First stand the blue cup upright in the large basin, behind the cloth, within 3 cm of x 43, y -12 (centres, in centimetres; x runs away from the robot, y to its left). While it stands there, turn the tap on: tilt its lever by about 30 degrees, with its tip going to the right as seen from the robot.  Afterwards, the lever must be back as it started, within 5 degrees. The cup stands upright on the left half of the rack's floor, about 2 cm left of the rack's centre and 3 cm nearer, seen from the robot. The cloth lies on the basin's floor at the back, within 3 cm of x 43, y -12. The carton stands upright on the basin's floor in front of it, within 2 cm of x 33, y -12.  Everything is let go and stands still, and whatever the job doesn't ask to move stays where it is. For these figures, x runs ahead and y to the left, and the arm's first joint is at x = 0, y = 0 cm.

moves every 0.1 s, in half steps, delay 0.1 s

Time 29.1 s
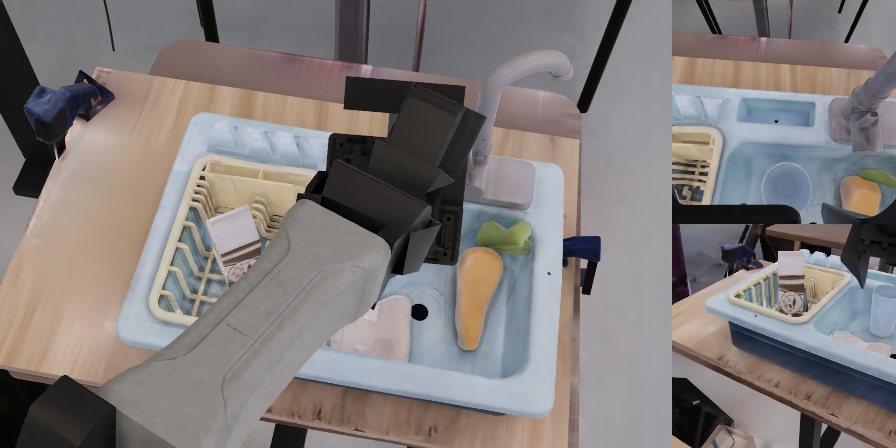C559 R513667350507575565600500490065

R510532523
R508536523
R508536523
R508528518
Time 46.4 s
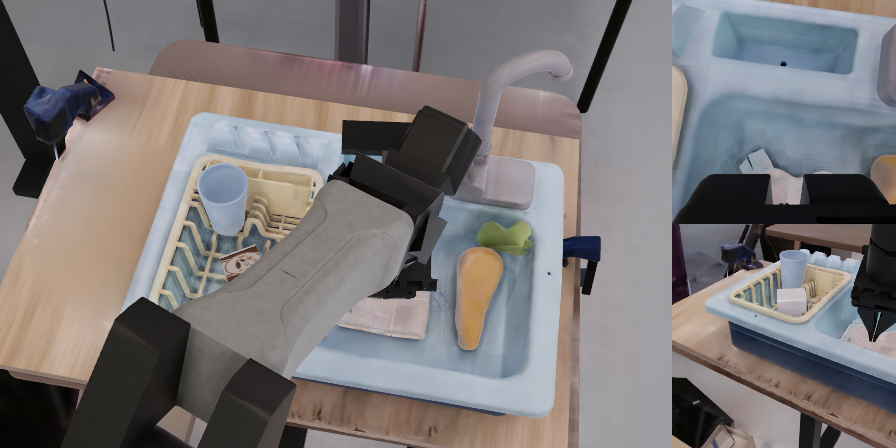C559 R512685344500591541600502496001

R504494538503504497505
R506494545504502495505
R508494550504502495505
R510494556507502494505
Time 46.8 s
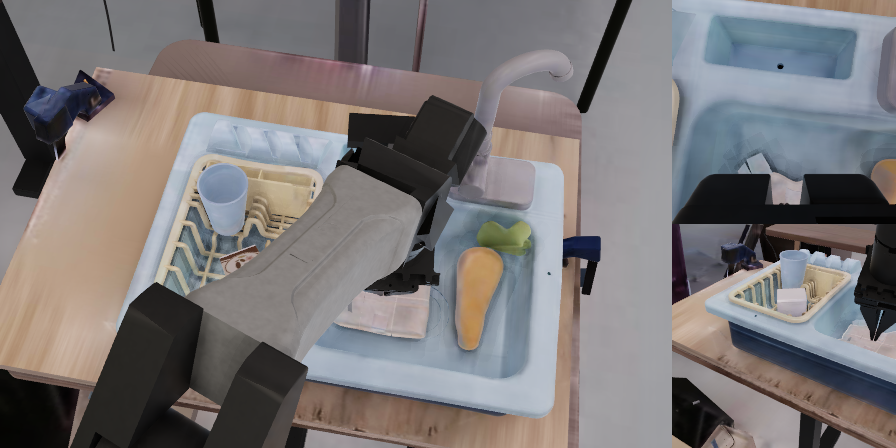C559 R512685344498593538600504495001

R513494561511502494505
R515494566514502492505
R516492569514502491505
R516492569517502490505
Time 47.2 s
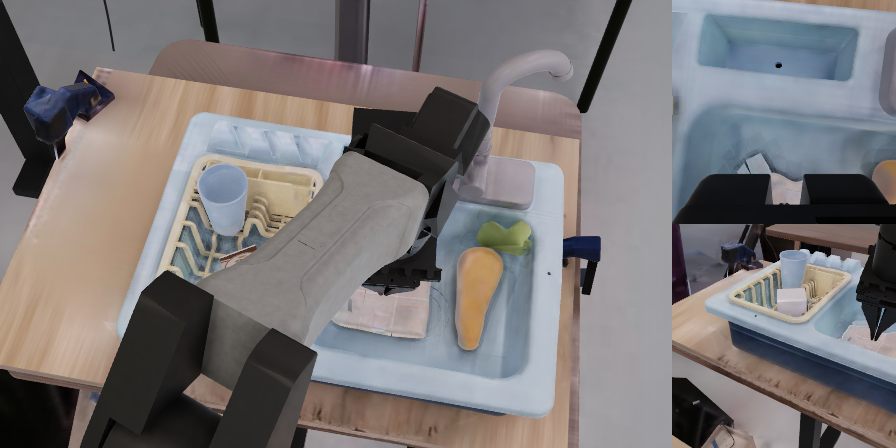C559 R512685344497594534600505494001

R514492568520500488505
R514492568520500488505
R514492568520500488505
R516492569520500488505
R514492568520500488505
R514492568521500489505
R514492568521500489505
R514492568521500489505
R514492568521500489505
R514492568521500489505
R514492568521500489505
R514492568521500489505
R500500500500500500505
R500500500500500500505
R499500502500500500505
R496500505500498500505
R496500509493498497505
R499498514485496494505
R500498522481496493505
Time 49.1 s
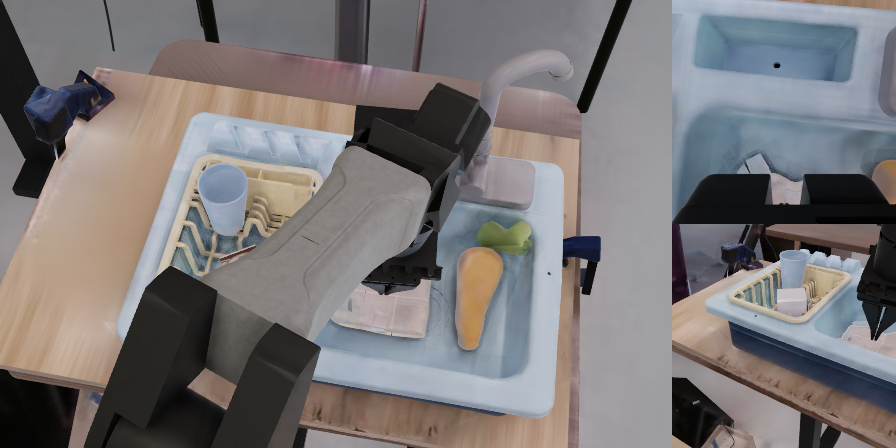C559 R512685344497594533600506494001

R504498527483498489505
R507498537491498490505
R509496542497498490505
R510498547503500493505
